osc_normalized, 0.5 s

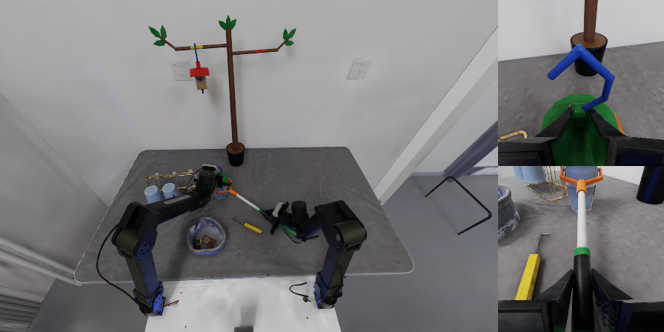R 337 -125 47, 51 75 -43, 83 -56 -1, 20. L 494 103 151, 87 -18 -45, -20 -98 0, 16. Camera -125 -22 880, 68 -3 -73, -4 -100 1

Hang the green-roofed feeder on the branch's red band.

[0.000, 0.000, 0.000, 0.000, 0.000, 0.000, 1.00, -0.002, 0.002, -0.033, 0.000, 0.000, 0.000, 1.00]
